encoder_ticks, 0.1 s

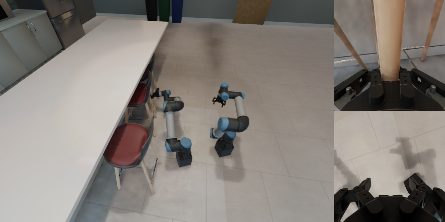R joints -204 -116 115 -89 -89 18, 332 -245 468, 0 2 -100, -67 -74 -2, 85. L joints -189 -29 59 -156 -28 -46, 904 459 290, 41 83 -38, 88 -47 -8, 15. Camera -834 661 1746, 68 -17 -71, -25 -97 0
-269,723,3361,1039,1036,2258,85,-108,1724,2723,273,1731,1520,15

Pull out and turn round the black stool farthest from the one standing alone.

-269,723,3361,1039,1036,2258,85,-110,1724,2721,267,1724,1521,15
